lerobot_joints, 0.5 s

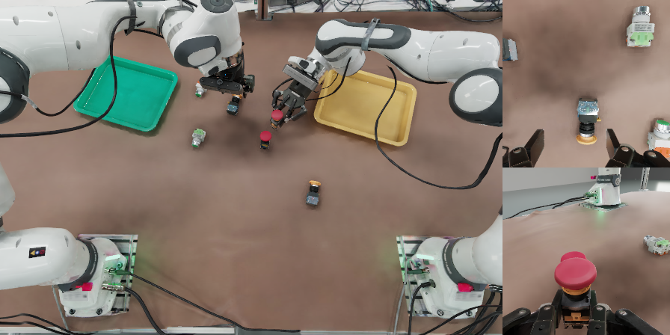R joints 2 67 37 -73 25 103 -122, 456 -43 64, -70 59 -40, 65 76 -4, 28. L joints 8 49 -58 -95 46 120 130, 532 101 124, 0 -3 -100, 23 97 -3, 69. Camera -12 32 936, 33 2 -95, 0 -100 -2
{"right_j1.pos": 1.7, "right_j2.pos": 67.1, "right_j3.pos": 36.6, "right_j4.pos": -73.5, "right_j5.pos": 24.8, "right_j6.pos": 102.6, "right_j7.pos": -122.4, "right_grip.pos": 33, "left_j1.pos": 8.4, "left_j2.pos": 49.0, "left_j3.pos": -58.0, "left_j4.pos": -95.0, "left_j5.pos": 45.7, "left_j6.pos": 120.1, "left_j7.pos": 129.9, "left_grip.pos": 80}

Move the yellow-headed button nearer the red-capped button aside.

{"right_j1.pos": 2.6, "right_j2.pos": 68.6, "right_j3.pos": 36.5, "right_j4.pos": -71.0, "right_j5.pos": 23.8, "right_j6.pos": 102.1, "right_j7.pos": -124.0, "right_grip.pos": 0, "left_j1.pos": 6.3, "left_j2.pos": 52.6, "left_j3.pos": -55.0, "left_j4.pos": -92.4, "left_j5.pos": 48.3, "left_j6.pos": 120.7, "left_j7.pos": 133.3, "left_grip.pos": 80}
